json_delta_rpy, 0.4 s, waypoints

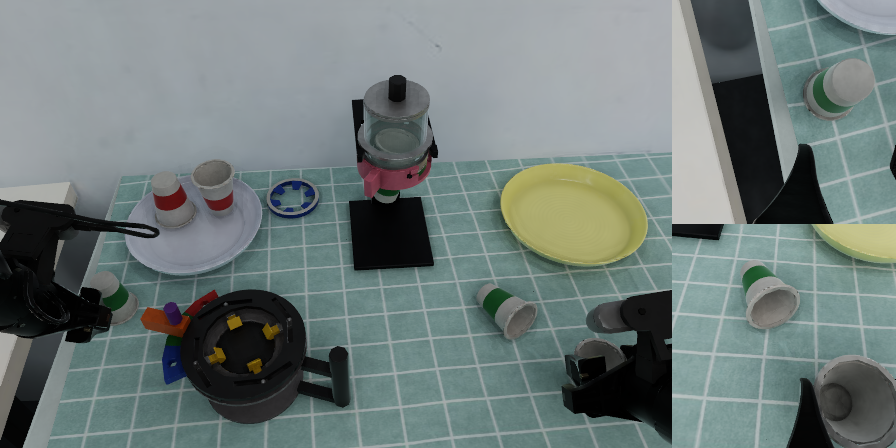R 308 -194 59, 71 12 -70, 17 -99 0, 51. L 371 365 63, 44 -9 -89, -17 -99 1, 55. Camera 17 49 586, 68 4 -73, 1 -100 -4

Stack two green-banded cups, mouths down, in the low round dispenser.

{"right": {"position": {"x": 0.2, "y": 0.3, "z": 0.0}, "grip": 0.43}, "left": {"position": {"x": 52.3, "y": -7.4, "z": -16.4}, "rotation": {"roll": 0.2, "pitch": -1.0, "yaw": -3.4}, "grip": 0.56}}
